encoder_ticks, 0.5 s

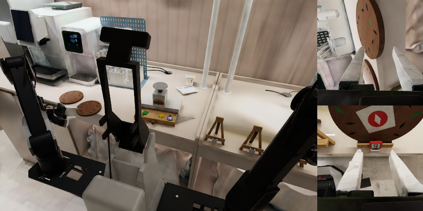R joints -52 106 -38 -12 30 -41, 282 -546 85, 64 -4 -77, -6 -100 0, 42. L joints 52 135 -24 -49 -64 150, 296 474 21, 83 -36 -42, -38 17 -91, 49. Camera -317 -201 652, 76 26 -59, 32 -95 0
1461,3258,1619,1916,2387,1578,42,2645,3589,1775,1488,1318,3754,49

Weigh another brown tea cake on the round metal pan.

1461,3258,1619,1916,2387,1578,42,2589,3640,1791,1325,1346,3647,47
